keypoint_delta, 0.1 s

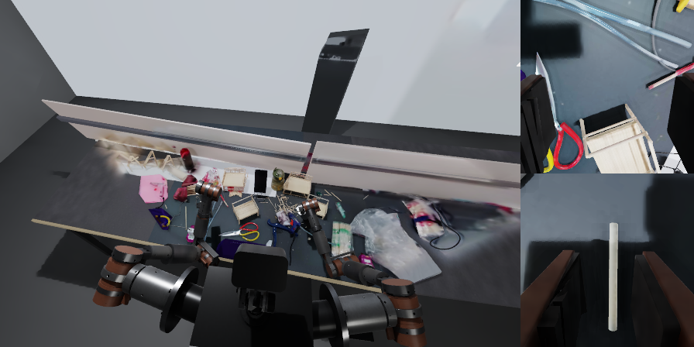R 336 1226 606, 36 92 16, 40 0 -92, 20. L -239 1038 593, -4 98 20, -17 -21 96, 47. Camera 1259, 2 78 63, 100 -3 0

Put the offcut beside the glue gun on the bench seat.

R500501498501501496498501504 L500500500501501496499499504
